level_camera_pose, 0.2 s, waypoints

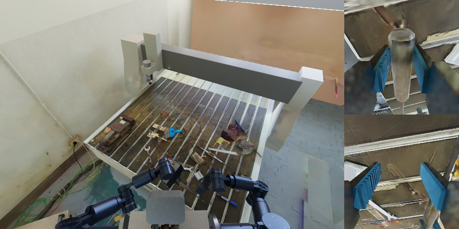R 161 1159 398, -19 98 7, -62 -6 -78, 45. L 10 1168 440, 29 96 -2, 62 -17 76, 23. Camera 1257, -2 72 69, 100 3 0
R540790349481598507438494422045 L503792360529596498562483576023

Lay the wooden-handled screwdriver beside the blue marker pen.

R524783350482598510437497422044 L503792360529596498562483576000
